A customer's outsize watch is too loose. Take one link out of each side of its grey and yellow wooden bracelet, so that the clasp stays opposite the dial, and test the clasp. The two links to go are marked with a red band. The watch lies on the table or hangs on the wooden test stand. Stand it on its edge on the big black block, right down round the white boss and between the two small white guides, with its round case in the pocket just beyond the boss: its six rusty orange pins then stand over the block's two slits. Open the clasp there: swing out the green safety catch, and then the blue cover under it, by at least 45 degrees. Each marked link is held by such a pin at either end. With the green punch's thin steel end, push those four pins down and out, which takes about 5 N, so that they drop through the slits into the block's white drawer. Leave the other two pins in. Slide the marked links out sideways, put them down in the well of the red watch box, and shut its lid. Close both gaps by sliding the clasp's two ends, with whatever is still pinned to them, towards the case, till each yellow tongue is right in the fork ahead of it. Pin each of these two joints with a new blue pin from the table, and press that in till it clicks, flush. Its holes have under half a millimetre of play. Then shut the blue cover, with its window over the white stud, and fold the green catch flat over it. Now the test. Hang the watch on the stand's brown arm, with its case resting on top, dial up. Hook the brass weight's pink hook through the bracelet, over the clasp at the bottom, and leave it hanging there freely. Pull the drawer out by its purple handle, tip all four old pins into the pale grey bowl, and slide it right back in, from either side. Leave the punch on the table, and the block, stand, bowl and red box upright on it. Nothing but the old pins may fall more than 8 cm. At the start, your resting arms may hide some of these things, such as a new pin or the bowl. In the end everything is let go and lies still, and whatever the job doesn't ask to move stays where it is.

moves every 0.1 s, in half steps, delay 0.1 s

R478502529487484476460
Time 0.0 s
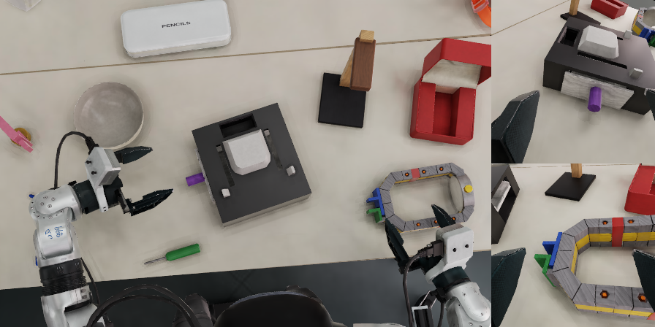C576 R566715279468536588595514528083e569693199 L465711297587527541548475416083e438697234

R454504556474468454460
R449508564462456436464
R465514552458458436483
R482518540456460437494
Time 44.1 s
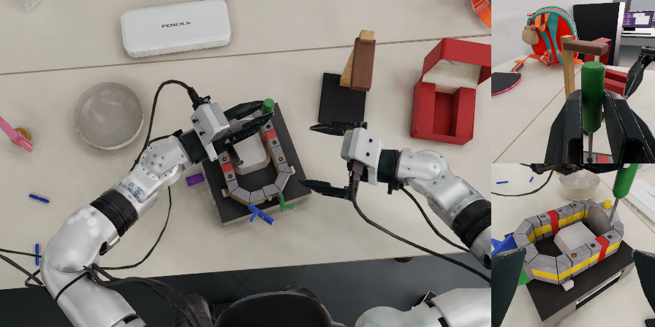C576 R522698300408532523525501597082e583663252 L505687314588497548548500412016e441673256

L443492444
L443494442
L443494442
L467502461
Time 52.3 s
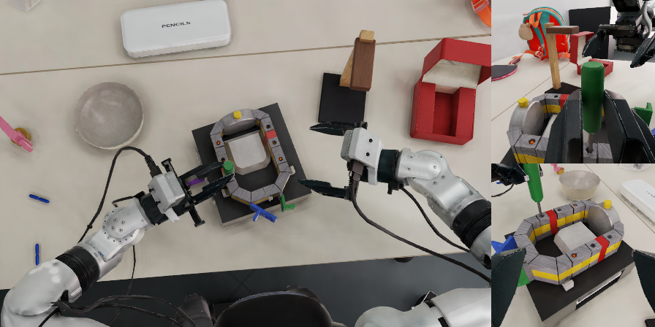C576 R522698300408532523525501597082e583663252 L494693294588492546546501411016e431674242

L502458502
L502458502
L495484481492508529490
L487510462488516559490
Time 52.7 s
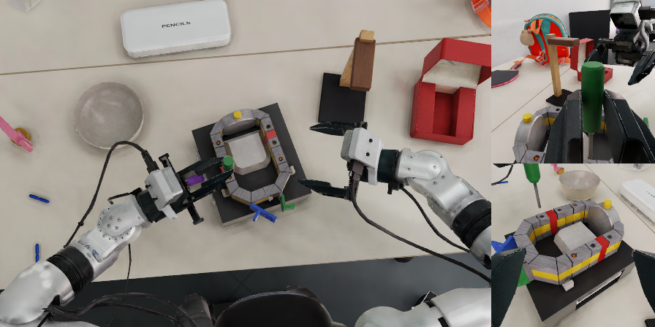C576 R522698300408532523525501597082e583663252 L493687294589496546546503411016e429668239

L484542443481524580490
L487566434476528586490
L483580433476526588490
L477582434478524588490
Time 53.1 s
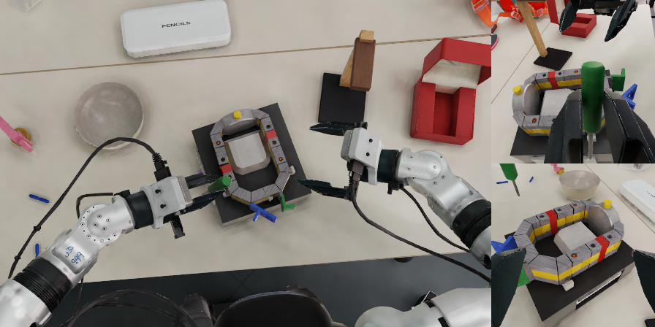C576 R522698300408532523525501597082e583663252 L490693284585544531527514405016e428657234

L472586438480524588490
L468590439481524590490
L466596441481522590490
L462600442483522591490
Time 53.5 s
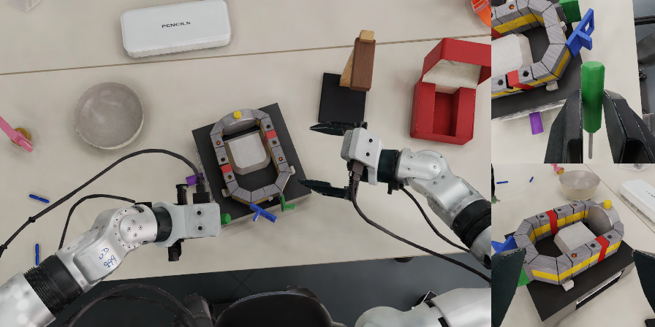C576 R522698300408532523525501597082e583663252 L487708272554583510502510401016e432656241

L457624448486518587490e559540615
L455644449486516585490e584580623
L465606473495508554490
L473556502504500529490
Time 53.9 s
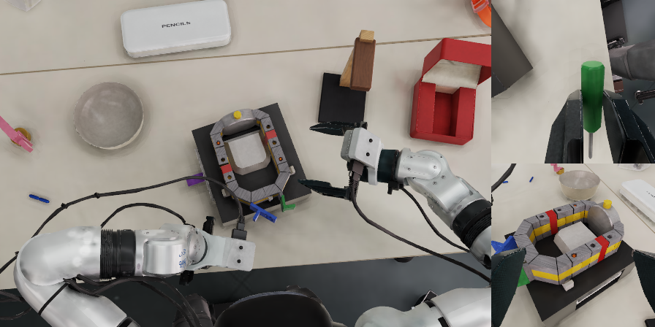C576 R522698300408532523525501597082e583663252 L485730262514599496484498401015e441662257

L474522511504494513490
L491510505
L492504503504500503514
L494502503502500502514
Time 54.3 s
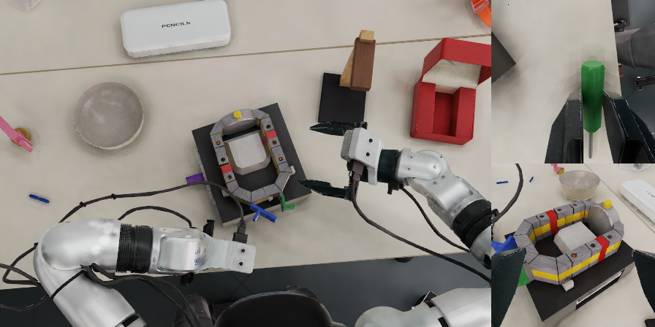C576 R522698300408532523525501597082e583663252 L482733263508600498487499401017e444666260

L496502501502500502511
hold
hold
hold
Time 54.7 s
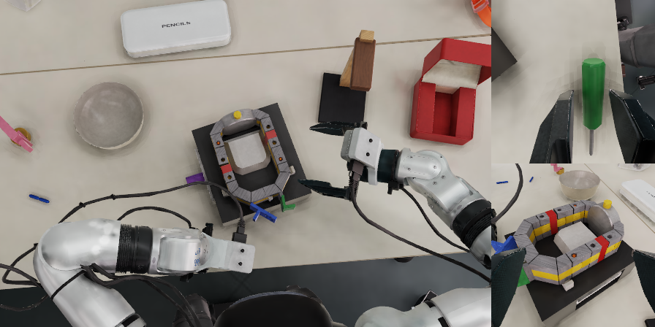C576 R522698300408532523525501597082e582664252 L481733263508600499487500401028e444666260

hold
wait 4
R494504503519480482494 L500484500
R489508509537462465494 L500468500
R488512514553450451488 L502446500
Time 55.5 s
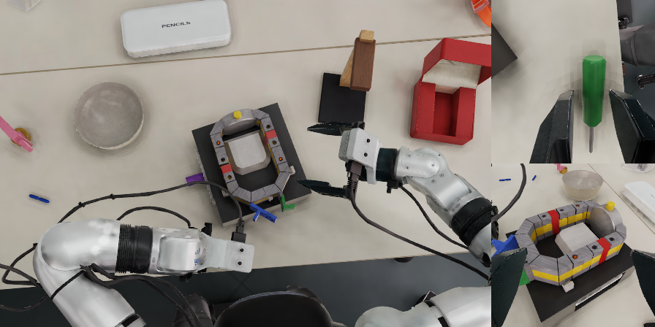C576 R520697300409537516514490599077e581664254 L481731264507600500487501401028e443664259

R490516515556450447488 L501438496
R492518515556448447488 L475438505502474482500
R492514517556448447488 L450442513505446464500
R493514519558448447488 L438444522511430453500
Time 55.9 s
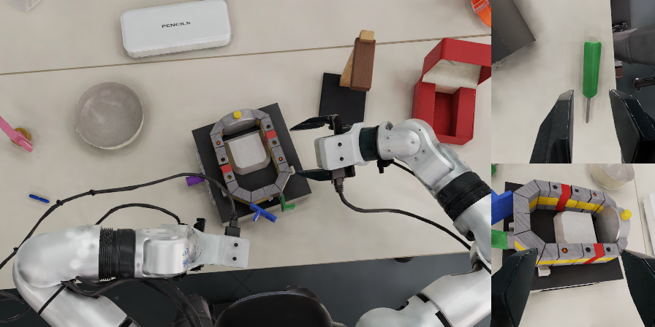C576 R517700302420560504475461588059e576664261 L475720265515599503507502400028e437658249

R493512519558450447488 L450444527515436452500
R491514519558448447488 L445442531515434454500
R493512519556448447488 L445440535515434452500
R493514519556448447488 L467460522511458467500
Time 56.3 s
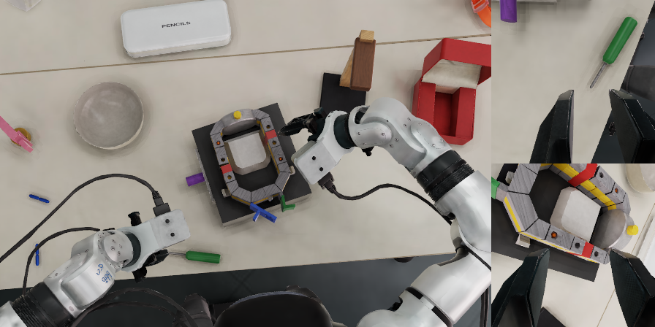C576 R514702304440580505436448557041e571662267 L463710269536591523550502413028e428654225

R495512522556450447490e468496524 L492482511504484482500
R493512521558448447494e469498522 L506498501501500494500
R489506523559446450500
R491502523559446450500
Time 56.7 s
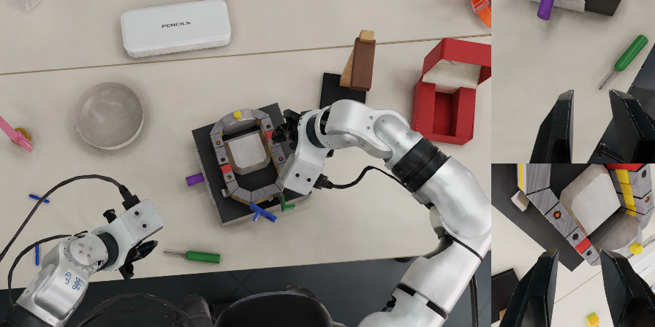C576 R513705307463591518410460516031e564661271 L462708270540587528556501417028e429653219

R489502523559446450500
R489506523558448447500
R487506522558448447500
R492500517539466465500
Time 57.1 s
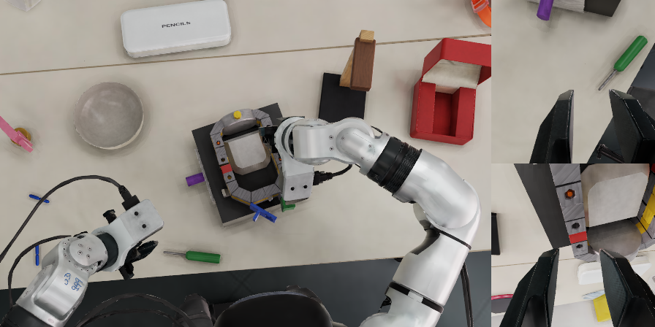C576 R510706310481590539404490475031e560660274 L462708270541587528556500417028e429653218

R500496512521484483500
R503494508509496495500
R499494506506498499500
R499494506
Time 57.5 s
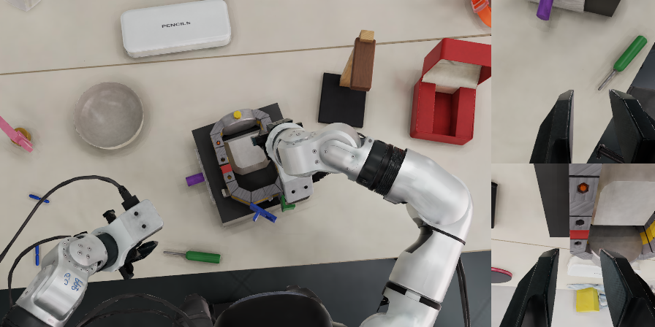C576 R510706311484588544405499468031e558660275 L462708270541587528556500417028e429653218

R499494506
R499494506
R499496504
hold
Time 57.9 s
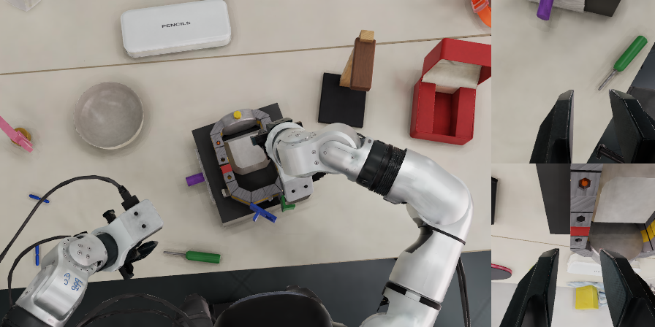C576 R510706312484588546405499468031e558659275 L462708270541587528556500417028e429653218

hold
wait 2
R500516498
R499534496
R499544494
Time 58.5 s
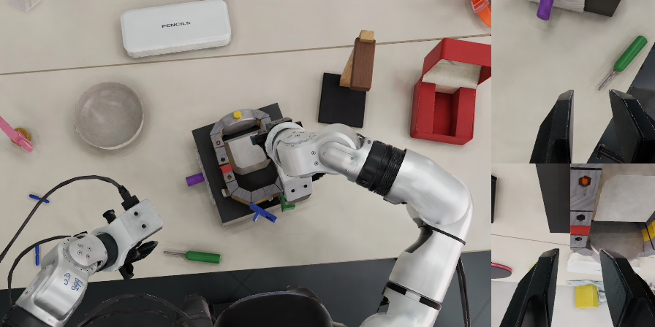C576 R510708312484587546405499468031e558660275 L462708270541587528556500417028e429653218

R499544496
R497528495
R498514498
R499506496498498500492
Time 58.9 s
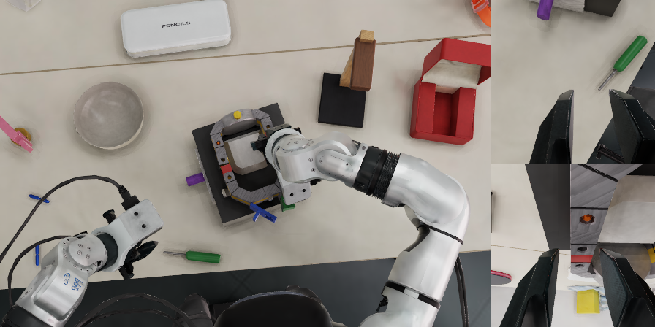C576 R510712311484587547405499468031e558663275 L462708270541587528556500417028e429653218

R499506496498500500492
R499506496498500498484
R499506496498500498485
R501506496498500500489
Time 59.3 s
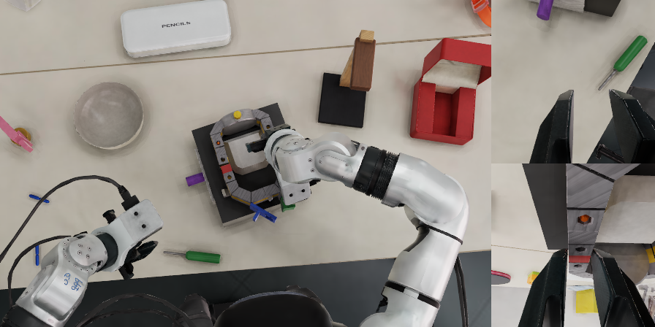C576 R510712311484587547405500468016e558663275 L462708270541587528556500417028e429653218

R501506496498498500490
R501504496498500500494
R500504498498500500494
R500504498498500500494
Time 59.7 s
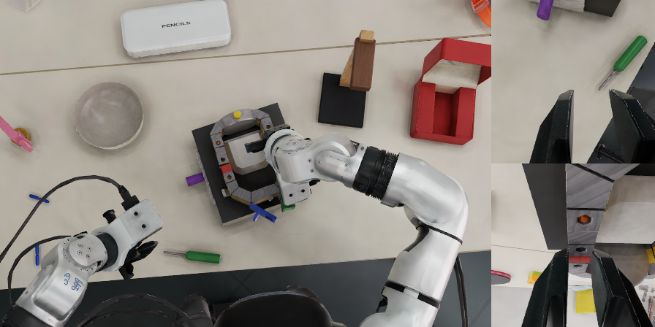C576 R510712311484587547405500468015e558663275 L462708270541587528556500417028e429653218

R500504498
R501504496
R500504498
R500504498
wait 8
R501500496
R503498494
R510498499
R516498502
R522498505
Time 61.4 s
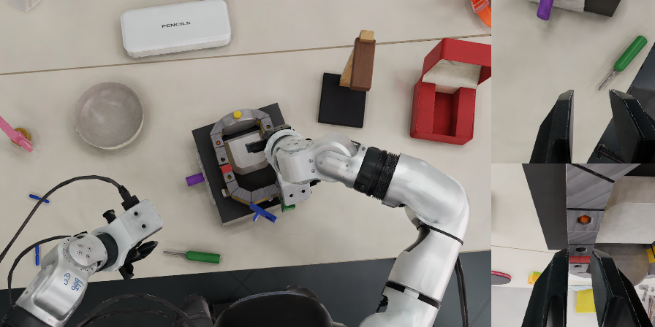C576 R510712311483587546405498468015e559663275 L462708270541587528556500417028e429653218

R527498510
R529500510
R531500512
R527500512
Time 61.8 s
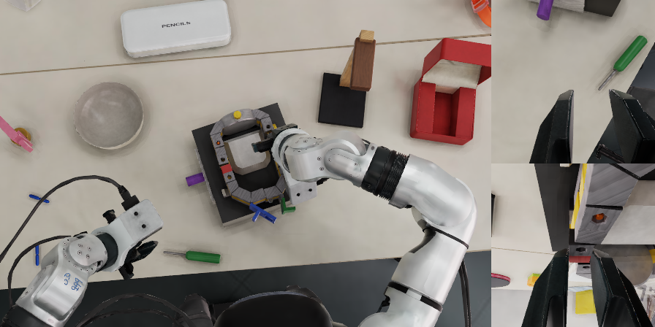C576 R512712311481587545406496466015e560663274 L462708270541587528556500417028e429653218

R521500509503504494490
R517500508503504494490
R517500508503504494490
R517500508503504494490
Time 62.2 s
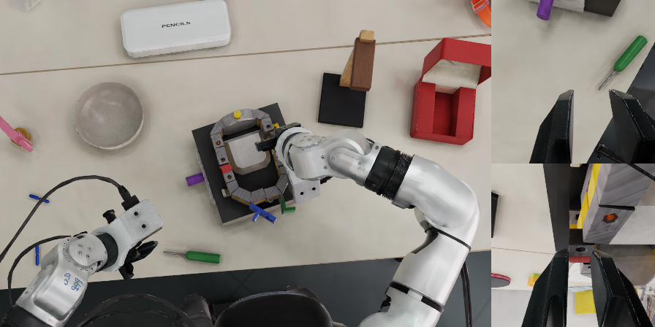C576 R513712312481587545406497466015e561662273 L462708270541587528556500417028e429653218

R517500508503504494490
R513500506
R508500503
hold
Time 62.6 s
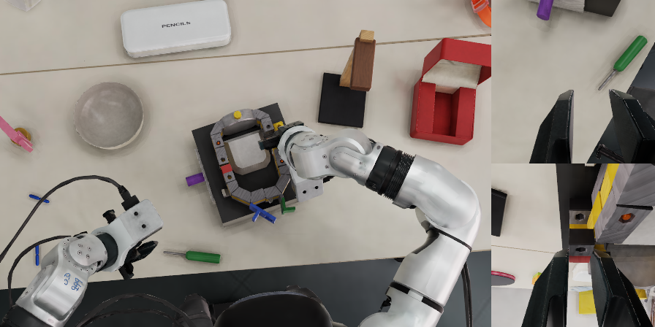C576 R515712312483587546405499468015e561662273 L462708270541587528556500417028e429653218

hold
hold
R506498503
R510498503
R508476503
